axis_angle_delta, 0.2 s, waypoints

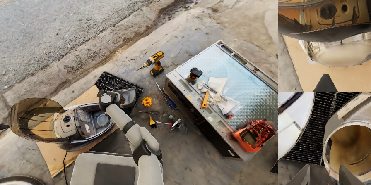R 500 59 153, 3 14 -99, 98 -20 0, 27. L 283 423 431, 32 -44 -84, -93 -33 -18, 0. Camera 254 -174 935, 38 11 -92, 8 -99 -9

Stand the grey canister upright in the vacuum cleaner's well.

right position: -0.1 -0.2 -0.1; rotation: -0.54 0.23 -0.81 0.5; gripper: 2.7
left position: -0.1 0.2 -0.9; rotation: 0.81 0.51 -0.30 0.7
